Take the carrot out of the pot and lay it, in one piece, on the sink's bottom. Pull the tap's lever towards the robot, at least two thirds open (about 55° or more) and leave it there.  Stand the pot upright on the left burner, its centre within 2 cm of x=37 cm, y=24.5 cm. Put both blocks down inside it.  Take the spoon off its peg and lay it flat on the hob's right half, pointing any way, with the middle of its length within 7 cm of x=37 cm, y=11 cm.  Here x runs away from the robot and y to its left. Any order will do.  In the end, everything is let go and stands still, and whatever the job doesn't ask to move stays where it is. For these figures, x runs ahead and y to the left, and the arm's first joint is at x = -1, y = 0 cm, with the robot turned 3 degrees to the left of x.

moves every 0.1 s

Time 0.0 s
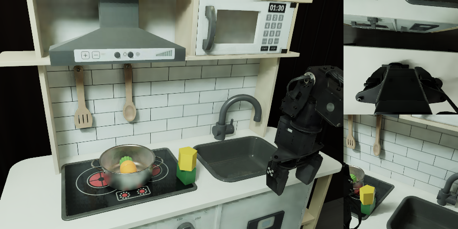C522 R550564336499600501411499455050

R487501508
R475499515501501500500
R480500512
R479500511
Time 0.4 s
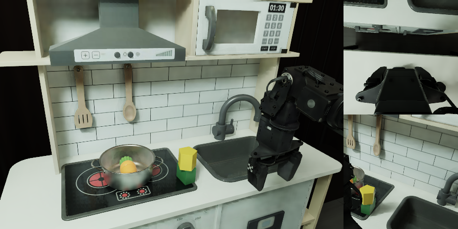C522 R543565340498600501410498456050

R472501515500501500500
R467502517
R467503516499499499500
R466503515498500500500
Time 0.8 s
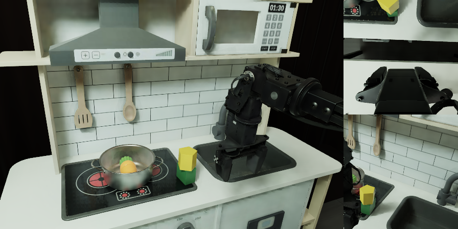C522 R531566346497600500409497458050

R466503515
R466503516498500500500
R466504517
R467504516499501499500
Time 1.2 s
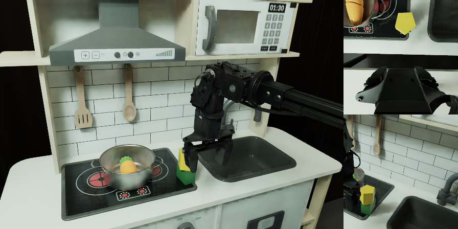C522 R518567353497600499409497460050

R467504515498501499500
R466505515497501498500
R469505513497501498500
R469505513
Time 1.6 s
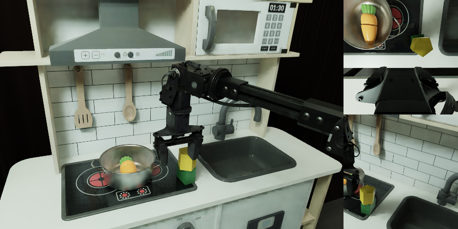C522 R506569360498600499408497461050

R468504514498501500500
R468504513497501499500
R467505513497501499500
R468505513
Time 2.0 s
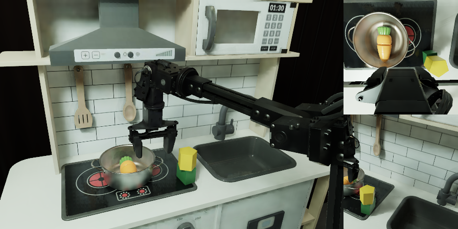C522 R493570368497600498407496463050

R473505510
R480504506498501499500
R484507504
R487508503
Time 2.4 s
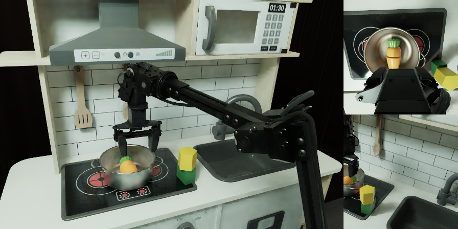C522 R487572371497600497407496464050

R489507502
R491506501
R492504500500500501500
R492503500
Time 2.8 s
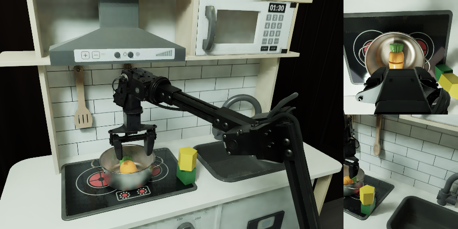C522 R484575373498600496407497464050

R492502499
R491502500
R492502500
R494501499
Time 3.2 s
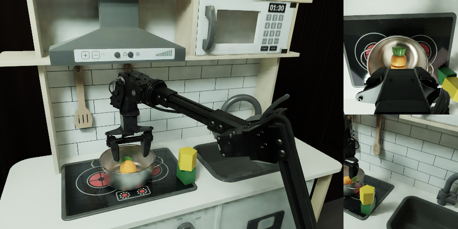C522 R482577374498600496407497464050

R496499498
R497498497
R497498497
R497498497
R497498497
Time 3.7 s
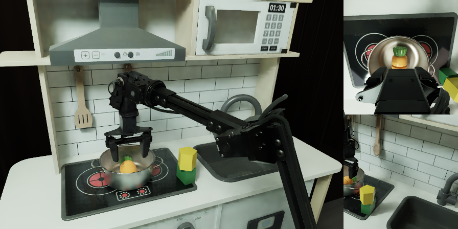C522 R482577374498600496407496464050

R498498498
R499498499
hold
hold
R502513503499503499500
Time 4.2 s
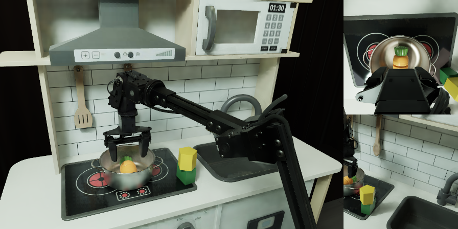C522 R481577374497600497406496465050

R505526506498506498500
R505528504499504499500
R504525502
R503517500
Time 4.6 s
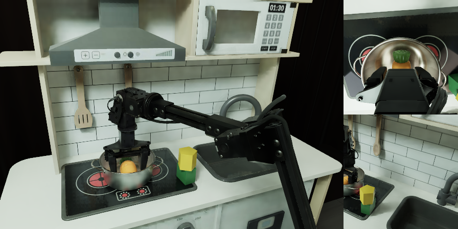C522 R481586374497600496406496467050

R503512500
R502508501
R502506501
R502505500499501499460
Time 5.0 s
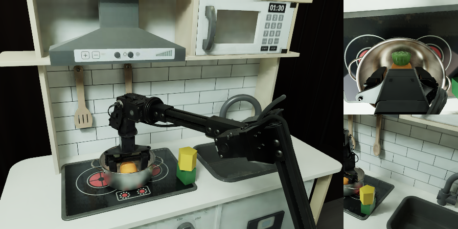C522 R481588374497600496406496467043

R503503500499501499460
R503503501499501499464
R502503501499501499465
R502502501500501499465
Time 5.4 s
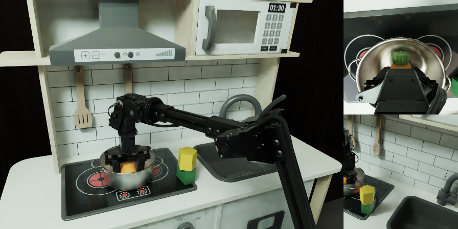C522 R481588374497600496405496468035

R502503500
R502492501499499499490
R501481503
R501471503501499501490
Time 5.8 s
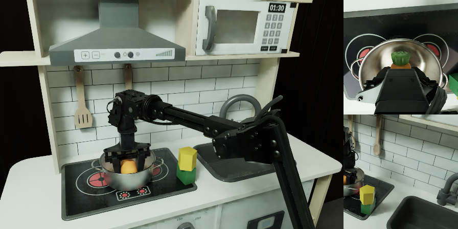C522 R481585374499600494405497468035

R501462504504500504490
R499461499505500506490
R497462495506499507490
R498473495504499505490
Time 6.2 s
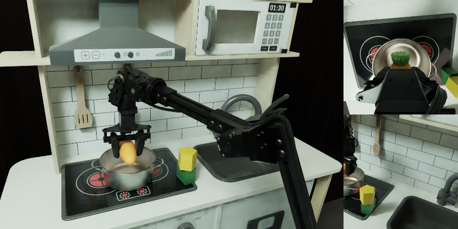C522 R480575374494600498405494468035

R500486498502499502490
R501493499
R501494500
R501494500
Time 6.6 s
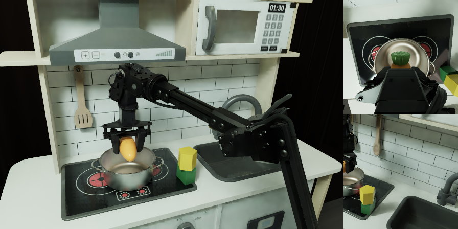C522 R480573374493600499405493468035

R500495500
R500496500
R500497499
R500498499
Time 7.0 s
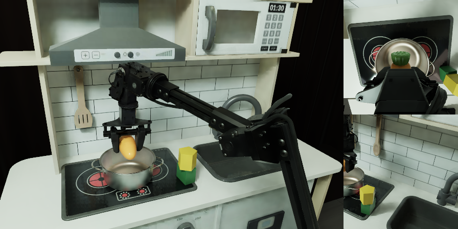C522 R480572374492600500405493468035

R501498500
hold
hold
R514499505500501500490
R528498512
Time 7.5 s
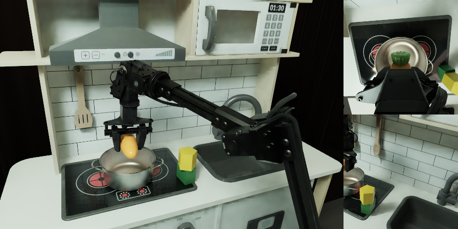C522 R483571373493600500406493467035

R524497510
R528495511500503500490
R532494508499502499490
R537493509498502499490
